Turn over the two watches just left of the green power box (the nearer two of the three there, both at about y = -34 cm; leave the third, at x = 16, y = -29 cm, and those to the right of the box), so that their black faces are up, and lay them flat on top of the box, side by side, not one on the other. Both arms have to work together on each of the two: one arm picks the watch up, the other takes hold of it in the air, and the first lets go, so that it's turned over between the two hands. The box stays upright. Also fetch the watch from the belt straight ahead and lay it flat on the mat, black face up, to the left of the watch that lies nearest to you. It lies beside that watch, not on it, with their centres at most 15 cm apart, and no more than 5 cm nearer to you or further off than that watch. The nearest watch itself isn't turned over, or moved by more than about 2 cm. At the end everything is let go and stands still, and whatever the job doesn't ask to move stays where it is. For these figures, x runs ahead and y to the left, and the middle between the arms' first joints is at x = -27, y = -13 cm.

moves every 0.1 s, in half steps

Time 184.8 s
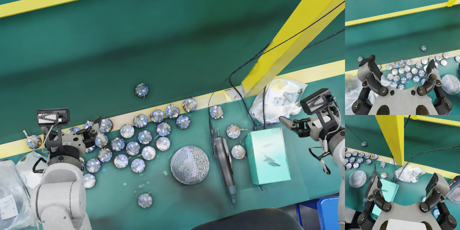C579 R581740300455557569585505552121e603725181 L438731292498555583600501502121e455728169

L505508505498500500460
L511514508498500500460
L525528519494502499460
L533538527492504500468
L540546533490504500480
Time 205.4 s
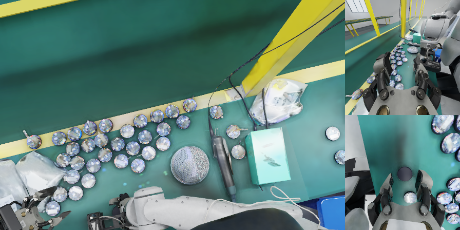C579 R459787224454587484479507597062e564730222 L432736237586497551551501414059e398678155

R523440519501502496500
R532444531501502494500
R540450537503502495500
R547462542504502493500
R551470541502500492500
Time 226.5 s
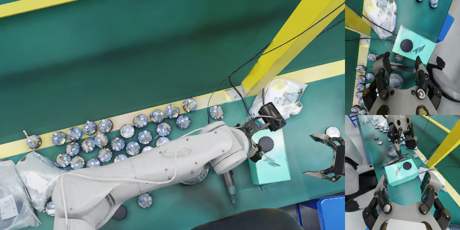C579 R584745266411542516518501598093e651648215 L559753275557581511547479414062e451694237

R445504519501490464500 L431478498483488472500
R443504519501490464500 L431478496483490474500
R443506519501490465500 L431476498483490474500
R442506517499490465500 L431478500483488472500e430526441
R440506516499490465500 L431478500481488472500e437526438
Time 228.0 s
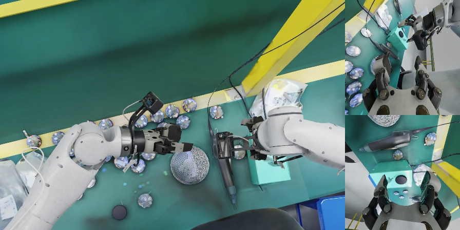C579 R556761276491600498494501600094e632690247 L511736275596526507526417451062e413701203

R478552498497490465500 L480494500481488472500
R478552496497490467500 L479496502481488474500
R491552504500490471500 L479498502483490474500
R494552507503492476500 L481496502483490474500
R496548501501496486500e459496530 L482496500481488474500
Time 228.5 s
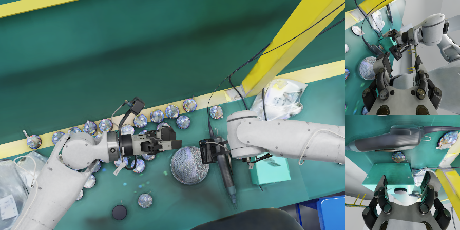C579 R554774275515599497489505599094e616691261 L505734276599504514509406467062e413705198

R496542501 L484494499483490474500
R499530504 L484494501483490474500
R500522500 L483494503482490476500
R498520498e486480518 L490498500488494481500
R500520500e485474522 L494498501492496488500
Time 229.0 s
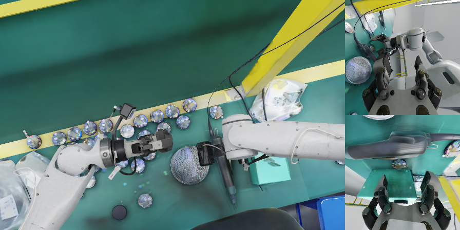C579 R553782275516599496488506599094e613690264 L501733276597488521492402479062e415707195

R503514507 L498498502497498493500
R499514506
R498516502
R500516500e487486512 L502496500
R500512498e487480516 L502496500
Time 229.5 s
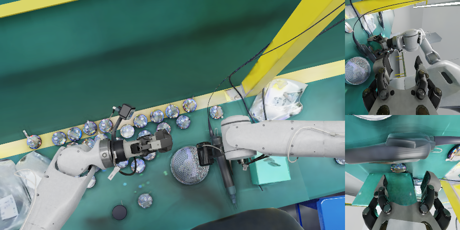C579 R553786275517599496488506599094e610688266 L500733276597486522490402480062e415708194

R501508504
R499508504
R498510502
R498508500
R498508500e487486512
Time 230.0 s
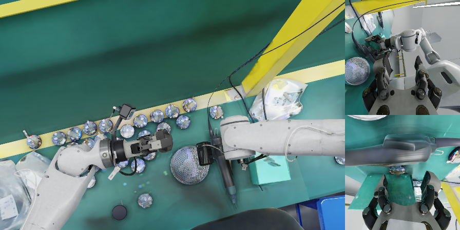C579 R553788275517599497488506599094e609687267 L500733276597486522490403480062e415708194

R500504500e490484510
R501498504
R499496504
hold
hold
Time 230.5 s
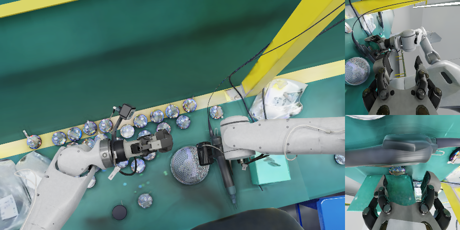C579 R553788276517599497488505599094e608686268 L501733276597486522490403480062e415708194

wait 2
R500504500
R500510498
R500512498
R502514498
R500514500e489494506
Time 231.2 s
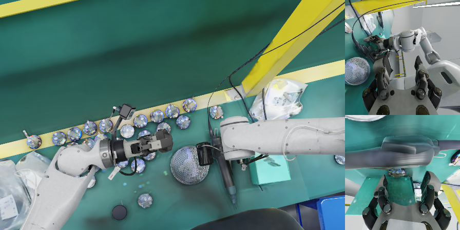C579 R553790275517599497488505599094e607686268 L501733276597486522490403480062e415708194

R500514500e488494508
R501510504
R501512504
R500508502
R500508498
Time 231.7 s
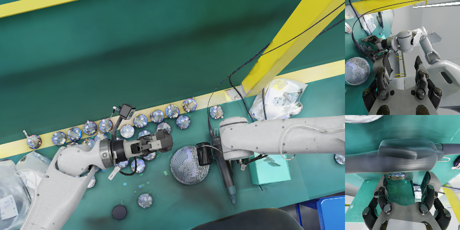C579 R553792276517599497488505599094e605686269 L501733276597486522490403480062e415708194

R500508498
R502508500
R502508500e491494504
R500508500e491494506
R500508502
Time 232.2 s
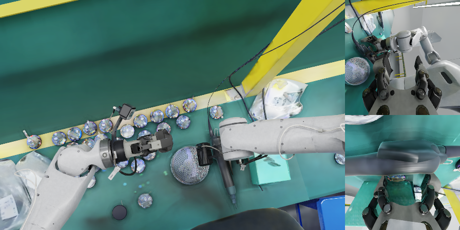C579 R553794276517598497488505599095e604685270 L501733276597486522490403480062e415708194

R500500500
hold
R500498500
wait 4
R499498506500500500490
R498494512500502500490
R496494518500502500477
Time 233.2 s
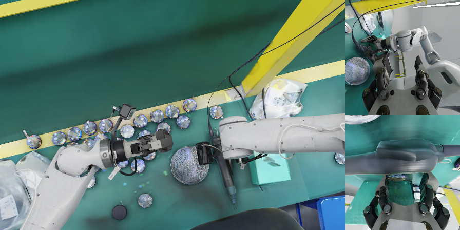C579 R553793276517598496488506599083e604685270 L501733276597486522490403480062e415708194

R495494524502500500482
R496494522502500500473
R496494522500500500482
R497498516500500500467
R498500512502500500475
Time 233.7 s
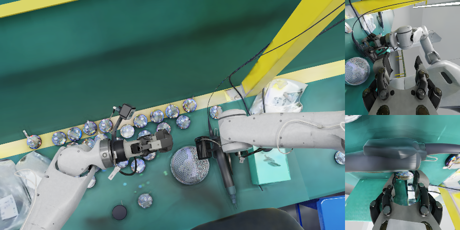C579 R553792280517598496488506599046e603684271 L501733276597486522490403480062e415708194

R499502504502500500484
R499502504502500500486
R497490504502500500486
R499480504500500500486
R498454502500500502490
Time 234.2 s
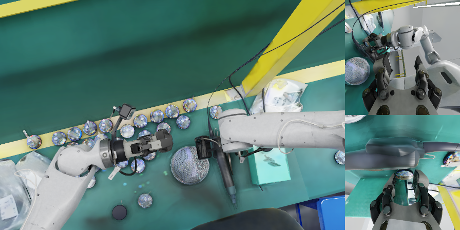C579 R553789280517598496488506599045e605683271 L501733276597486522490403480062e415708194

R495434503501500504490
R487424503503502513490
R483424503504502519490
R485436501505502517490
R478438498504504521490
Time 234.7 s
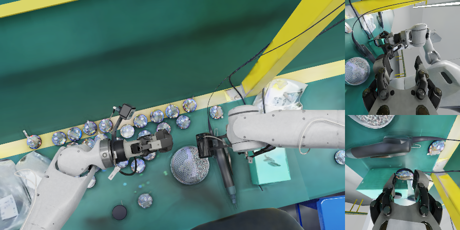C579 R549773279505600498489502599045e614675268 L501733276597486522490403480062e415708194

R471436494504504529490
R474442497505504527490
R471446492504504529490
R460444488505504534490
R475462491503504523490
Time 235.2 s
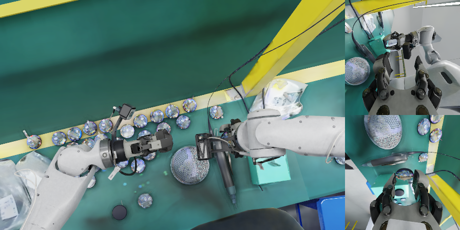C579 R540760277479598501492497600045e625671262 L501733276597486522490403480062e415708194

R474466489503504523490
R460458484506504532490
R451450478507504538490 L504500499
R453450478504506540490 L511500498
R461458480504506540490 L517502495
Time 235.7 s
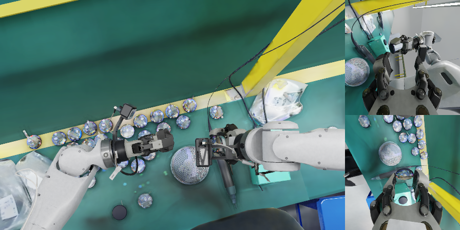C579 R528749273450586507498491600045e633671254 L502732276596485522490403480062e416708194

R469466483505504538490 L520502494
R480478486503504535490 L520502492
R487484491503506537490 L518502493
R493490493503506537490 L518502493
R496494491503506535490 L520502494
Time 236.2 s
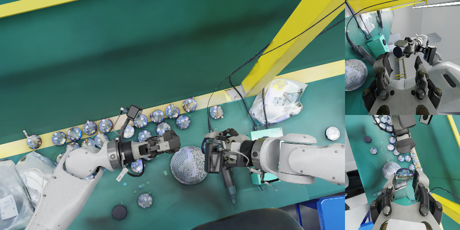C579 R521742270423563513505486599045e641672245 L506732275596486522490403480062e416709194

R494494491503506535490 L520502492
R493496493503506535490 L520502492
R495498495503506535490 L518502493
R497500493502504531490e503520486 L515502495
R499502494500504520490e502518490 L511502494
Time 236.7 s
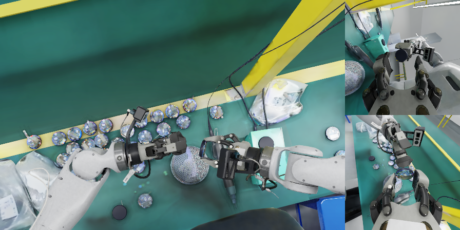C579 R517739269408536518513486598045e643675240 L510732274596485522490403480062e417710194

R496500497500504518490 L511502494
R493496496504504521490 L511502494
R493500496502502521490 L511502496
R495502493501500516490 L509502496
R496502497502502513490 L507502495
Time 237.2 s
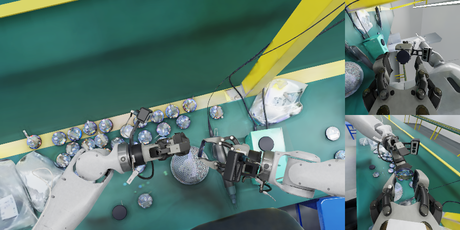C579 R515737269404519521518486597045e642678240 L512732273596485522490403480062e418710194

R498504498501502506490 L505502497
R498506498 L502502498
hold
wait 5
L507502497
L511500494
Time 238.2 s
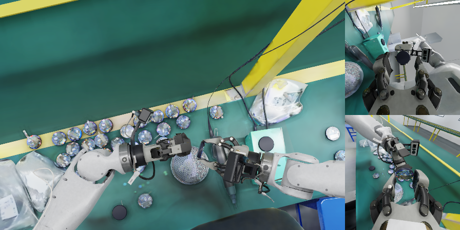C579 R515737268404517521519487597045e641680241 L513733273597486522490403480062e418711194

L516500491
L516500491
L516500493
L516498493
L515498495
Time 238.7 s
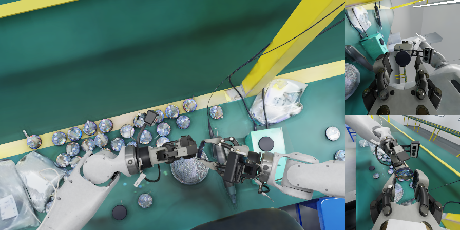C579 R515737268404517521519487597045e641680241 L517733272597486522490403480062e419711193

L515500495
L511500496
L511500496
L511500496
L511500496
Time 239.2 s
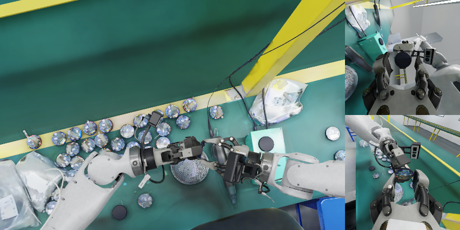C579 R515737268404517521519487597045e641680241 L520733271597486522490403480062e420712194

L505500497500500500490
L503500496500500500490
L502500498500500500471
L500500498500500500476
L500498498500500500484
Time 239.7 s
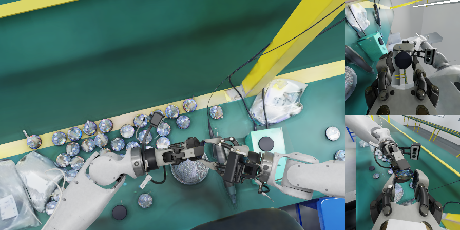C579 R515737268404517521519487597045e641680241 L521733271597486522490402480046e420712193

L500498498500500500485
L500498498500500500485
L500500500
R502500500500500500517
R502500500500500500516
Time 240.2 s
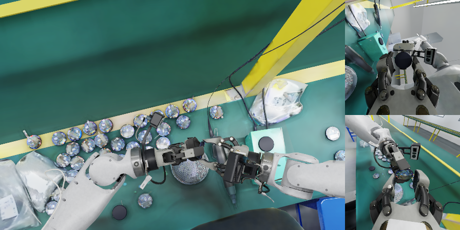C579 R515737268404517521519487597052e641680241 L520733270597486522491402480046e420712193

R502500500500500500513
hold
hold
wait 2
R505500497
R511500496
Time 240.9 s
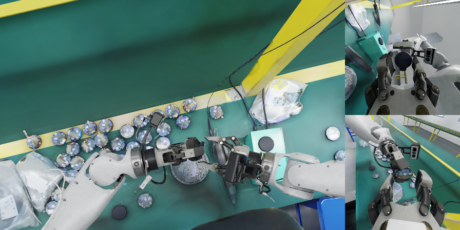C579 R516737268404517521519486597060e642679240 L521733270597486522491402480046e420712193

R530500492 L502500500
R547498487
R564500484498500500500 L515504497505504505490
R571502484 L528510493510506512490
R575504485496502499500 L549514492516510522490
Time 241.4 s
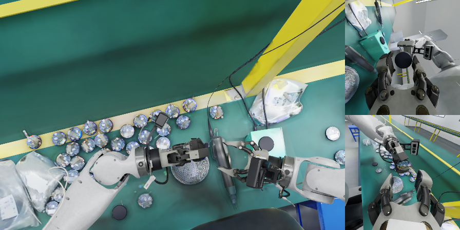C579 R529737264403516520518487598060e647672231 L525735269598492519496403476046e421713195

R575504483496504501500 L561516490521514527490
R575504485496504499500 L570514488525516528490
R575508485496502499500 L570516488525516529490
R574506486496502499500 L570518488523516529490
R577508485 L570516488523516527490
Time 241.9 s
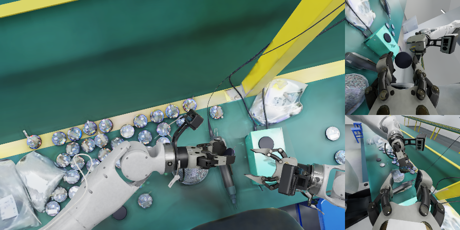C579 R547738260403516520519491598060e651663220 L542741266599516506517412456046e427713205

R575504485496504499500 L570516488525516528490e540506537
R575506485 L570516488525516529490e545504538
R575506485496502499500 L572514488523516529490
R575506485e498468487 L572514486525516528490
R575506485496502499500e497470493 L570516486525516528490
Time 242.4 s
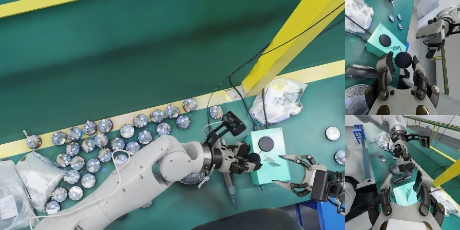C579 R564738256403515521520494598060e652656213 L559747262591541499531430436046e438712215

R573508480 L568520485525516529490
R575508483496502499500 L559520490525518529490
R575506485 L549518492525518529490
R564506484496502499500 L529518498524516531490
R556506487494502499500 L517518497524516531490
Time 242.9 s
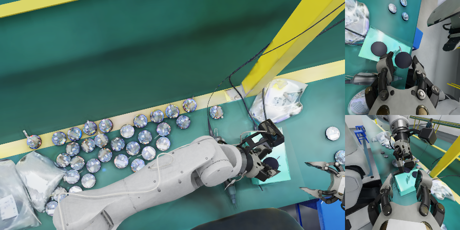C579 R581739251404516521521497598060e652652211 L571753259577564498537454419046e451707226

R539504490 L508518502525514529490e537480528
R530502494496500499500 L506518501525516529490e538480524
R522502494 L506516499523516529490
R521502496498502500500 L508516502525514529490
R519502496496502501500 L505516503525514529490
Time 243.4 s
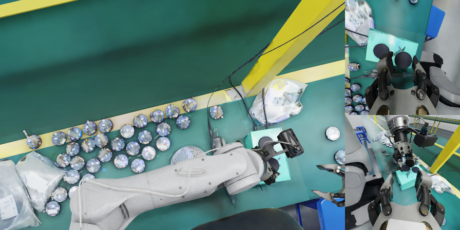C579 R588739249404516521522500598060e652651211 L572759259557582505534482408046e460702233

R519500496 L506518501523514529490
R519500496498500502500 L504516503516510520490
R515502495498500502500 L502514500510506512490
R511502496 L497512504505504507490
R509502498498500500500 L502506502
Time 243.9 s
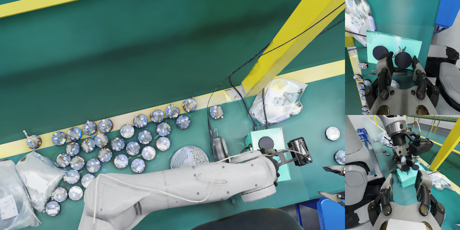C579 R592739249404516521522502598060e652651211 L573763259546588509529495404046e467698236

R511500498496500499500 L499504504
R511500498 L502504502
R509500498
R506500499500502502500
R504500499
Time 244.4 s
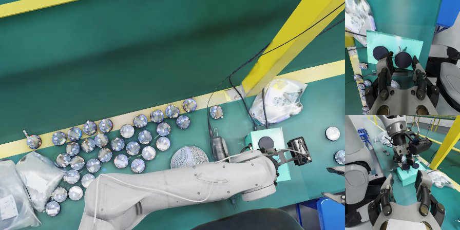C579 R594739248404516522523504597060e652650211 L573764259546588510529495404046e467698236

hold
hold
hold
L500504500
L500510500
L498512500
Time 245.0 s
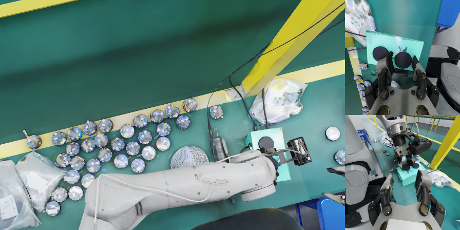C579 R594739248404516522523504597060e652650211 L573765259546588510528496404046e467698236

L498510500
L500508500
L500510500
L500510500
L498510500
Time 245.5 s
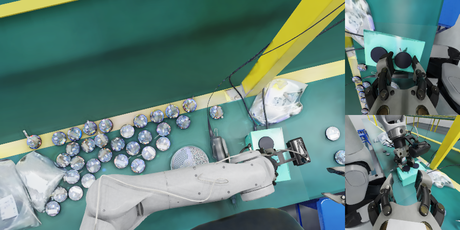C579 R594739248404516522523504597060e652650211 L573766259547588510528496404046e468699235

L498510500
L500500500
L500500500500500500490
hold
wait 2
L498502500500500500517
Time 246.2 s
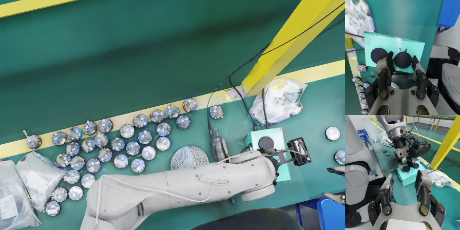C579 R594739248404516522523504597060e652650211 L574766259547588510528496404047e468699235

L498500500500500500517
L498498500500500500514
L500496500
L500476500
L498456502
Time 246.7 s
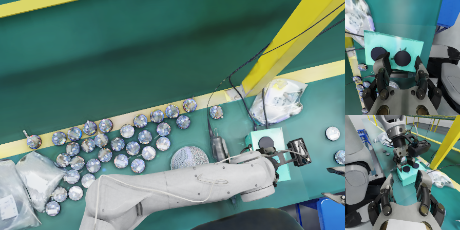C579 R594739248404516522523504597060e652650211 L573764259547588510528496404062e467698236

L491426502
L484408501
L476398497
L470398496e468472516
L476422499
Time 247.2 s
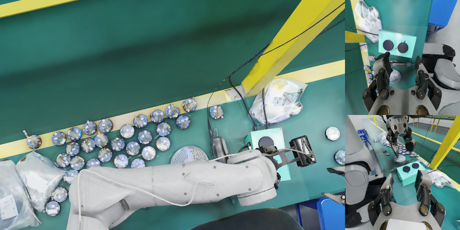C579 R594739248404516522523504597060e652650211 L568743258547588510528496404062e461692239

L486446499
L492474500
L498488502e496486507
Le499488506
hold
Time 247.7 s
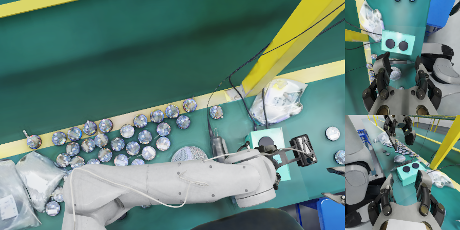C579 R594739248404516522523504597060e652650211 L566738257547588510528496404062e459690241

hold
hold
hold
hold
hold
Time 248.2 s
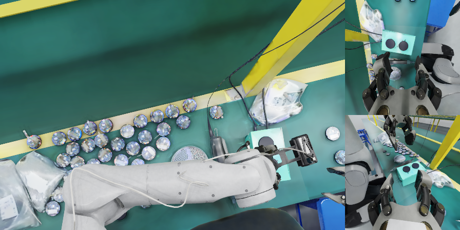C579 R594739248404516522523504597060e652650211 L566738258547588510528496404062e459689241

hold
hold
hold
hold
hold
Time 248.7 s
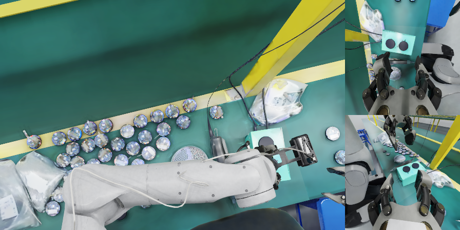C579 R594739248404516522523504597060e652650211 L566738258547588510528496404062e459689241

hold
hold
hold
hold
hold
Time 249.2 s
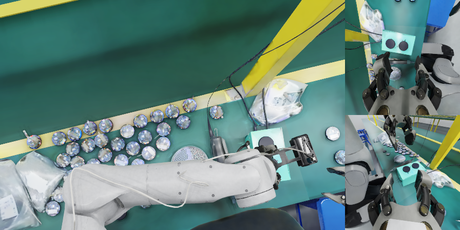C579 R594739248404516522523504597060e652650211 L566738258547588510528496404062e459689241

done
